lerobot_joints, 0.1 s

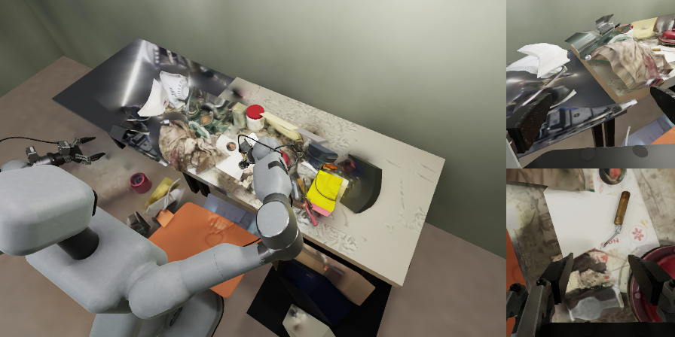R joints 52 51 -100 82 74 -30 -38, 595 -116 106, 21 39 -90, 93 -35 7, 64. L joints 136 -54 -96 -115 -61 -1 47, 308 463 190, 90 -35 -27, -37 -93 -4, 100. Camera 75 -449 1099, 44 25 -86, 49 -87 0
{"right_j1.pos": 52.2, "right_j2.pos": 51.3, "right_j3.pos": -99.9, "right_j4.pos": 81.8, "right_j5.pos": 73.6, "right_j6.pos": -29.8, "right_j7.pos": -38.2, "right_grip.pos": 63, "left_j1.pos": 136.0, "left_j2.pos": -54.5, "left_j3.pos": -95.8, "left_j4.pos": -114.8, "left_j5.pos": -61.1, "left_j6.pos": -0.7, "left_j7.pos": 47.5, "left_grip.pos": 100}

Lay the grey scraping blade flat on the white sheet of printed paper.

{"right_j1.pos": 57.8, "right_j2.pos": 50.1, "right_j3.pos": -106.2, "right_j4.pos": 81.0, "right_j5.pos": 62.9, "right_j6.pos": -25.5, "right_j7.pos": -51.2, "right_grip.pos": 64, "left_j1.pos": 136.0, "left_j2.pos": -54.5, "left_j3.pos": -95.8, "left_j4.pos": -114.8, "left_j5.pos": -61.1, "left_j6.pos": -0.7, "left_j7.pos": 47.5, "left_grip.pos": 100}
